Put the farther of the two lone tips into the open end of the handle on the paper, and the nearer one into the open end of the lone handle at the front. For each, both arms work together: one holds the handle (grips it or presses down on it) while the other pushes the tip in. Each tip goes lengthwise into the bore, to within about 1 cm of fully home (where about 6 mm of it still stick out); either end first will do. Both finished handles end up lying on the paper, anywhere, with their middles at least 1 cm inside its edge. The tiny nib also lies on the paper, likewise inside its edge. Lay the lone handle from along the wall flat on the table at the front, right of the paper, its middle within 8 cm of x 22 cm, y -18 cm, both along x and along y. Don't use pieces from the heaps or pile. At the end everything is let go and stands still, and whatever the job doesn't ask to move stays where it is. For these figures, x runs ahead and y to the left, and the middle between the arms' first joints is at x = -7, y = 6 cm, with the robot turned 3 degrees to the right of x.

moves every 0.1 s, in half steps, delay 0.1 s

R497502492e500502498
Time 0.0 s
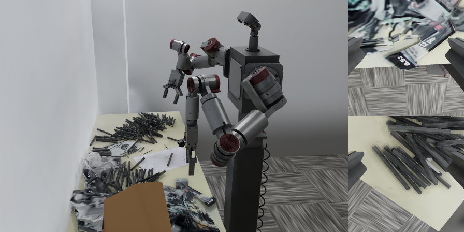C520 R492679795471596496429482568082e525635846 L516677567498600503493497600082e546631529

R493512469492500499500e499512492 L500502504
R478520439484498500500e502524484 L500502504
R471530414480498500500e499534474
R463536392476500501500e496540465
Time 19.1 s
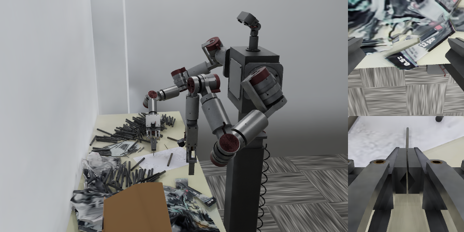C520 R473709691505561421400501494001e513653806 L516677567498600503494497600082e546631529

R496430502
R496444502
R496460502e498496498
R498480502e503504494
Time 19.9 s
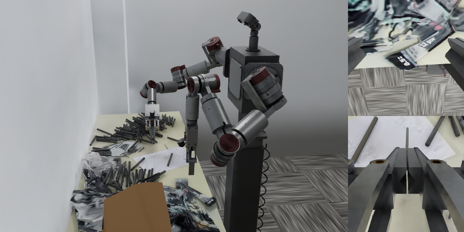C520 R471696692504561421400500494001e511650808 L516677567498600503494497600082e546631529

R500498498e500500500
R496496498500502498500e500500498
R492496495500504498500e500502496
R491494493498508496500e500502496
R487492491499510494500e501502494
R483490488499512494500e501502490
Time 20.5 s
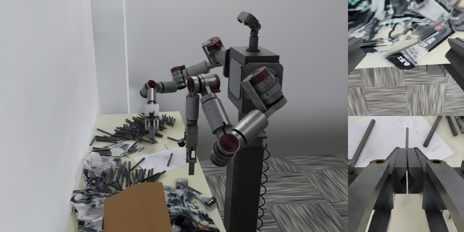C520 R470696691503561421400503499001e511651807 L516677567498600503494497600082e546631529

R482486484499514492500e501504488
R479484486497516492500e501504486
R476482483497518490500e501504486
R474482483497520488500e500504484
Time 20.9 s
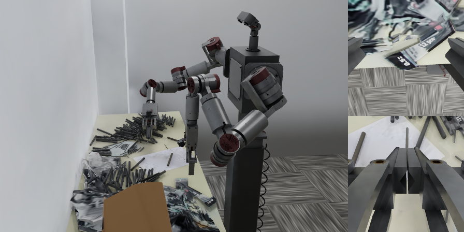C520 R465693688497560420401511512001e511651804 L516677567498600503494497600082e546631529

R470478481495522487500e502504482
R468478481496524485500e502504480
R466476480494526483500e502504480
R464472480492528483500e502504478
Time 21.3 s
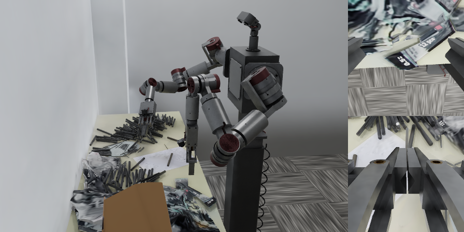C520 R458688684489558419407523529001e511652800 L516677567498600503494497600082e546631529

R462472482492530481500e504504478
R458472483490530479500e503504476
R455468485488530479500e505504474
R455468487488534479500e505504474
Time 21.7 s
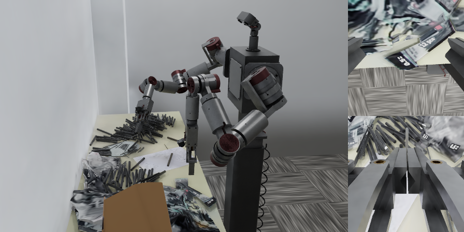C520 R449682681479554419421540547001e512653796 L516677567498600503494497600082e546631529

R455468489486534476500e507504475
R453466491484534476500e507504473
R450466495483536474500e507504473
R452468497481536472500e507504473
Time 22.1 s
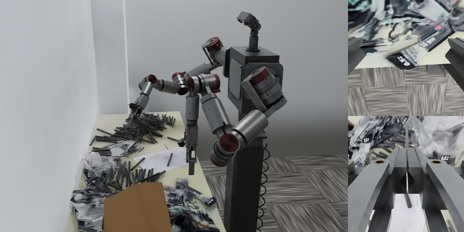C520 R439675680467550420446559559001e513654790 L516677567498600503494497600082e546631529

R450470501479538472500e507502473
R449470503477538469500e507502473
R451472507477538469500e507502473
R451474511475538469500e509502473
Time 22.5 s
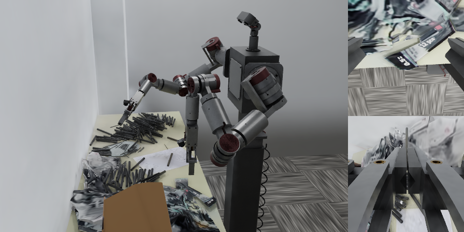C520 R428669681456546423480579558001e515654785 L516677567498600503494497600082e546631529

R450478515475538469500e509502473
R452480519473538469500e509500473
R454484521471538469500e511500473
R455490523471538467500e511500473
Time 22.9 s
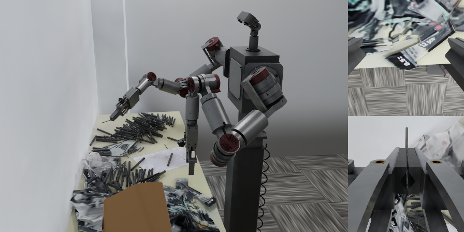C520 R417664686444542428515590541001e516654779 L516677567498600503494497600082e546631529

R457492528469538467500e509498473
R459496530469538469500e511500475
R460502532469538469500e511498475
R464506532469536469500e511498475
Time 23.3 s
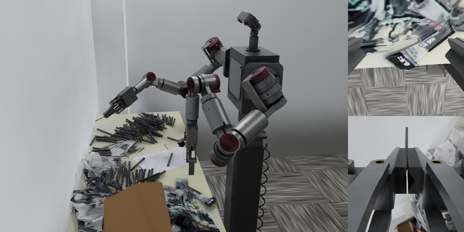C520 R408663693435541436546588510001e519654774 L516677567498600503494497600082e546631529

R466510535469536469500e511498475
R470514537469536471500e510498477
R474518535469536471500e510498479
R476524538469536471500e510498479
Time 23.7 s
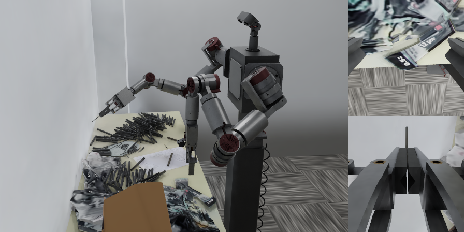C520 R401667701428543445563573474001e521654770 L516677567498600503494497600082e546631529

R478524538471534473500e510496479
R482528536473532473500e510496479
R486532535472532475500e510498481
R490534533472532477500e512498483
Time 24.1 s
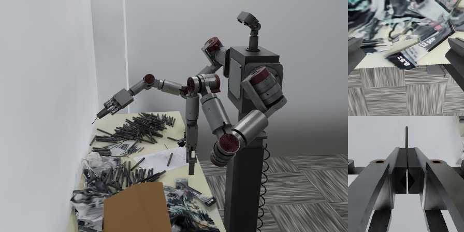C520 R397672709424546454565551444001e523653766 L516677567498600503494497600082e546631529

R492536533474530477500e510498483
R495536532476528477500e508496485
R497536530476528479500e507496487
R499536528478526482500e509498487
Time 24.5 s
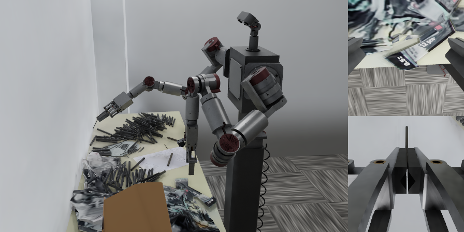C520 R395679716423551461557527422001e525653763 L516677567498600503494497600082e546631529

R503536526480524482500e507498487
R503534524482524482500e507496489
R504532523484522484500e507498489
R504530519483520486500e507498491
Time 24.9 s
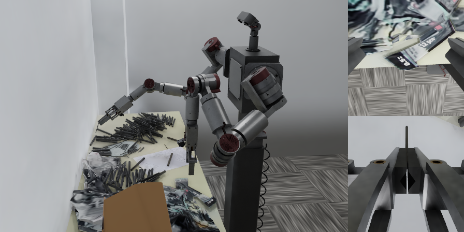C520 R396687722423555468544508410001e526652760 L516677567498600503494497600082e546631529

R506528517485518488500e507500491
R506526515489514491500e507500493
R507522513491512491500e505498494
R505518511491512491500e503498494
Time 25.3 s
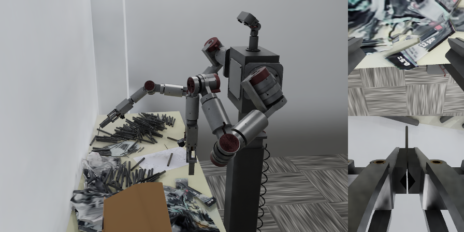C520 R397692725424558471533496406001e527652759 L516677567498600503494497600082e546631529

R503514506493508493500e502498496
R504510504496506498500e502500496
R502506502e504502498
Re500500500
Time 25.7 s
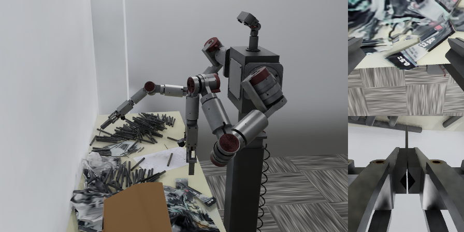C520 R398695727425560473528492404001e528652758 L516677567498600503494497600082e546631529

hold
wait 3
R490506499e489494505
R470518497e470486513
R456526495e456478519
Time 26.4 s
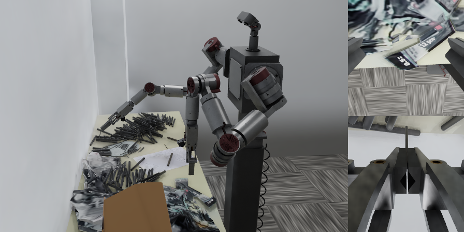C520 R396697725425560472529491405001e526651759 L516677567498600503494497600082e546631529

R462516498e462478518
R480504500e481488508
R494498501
hold
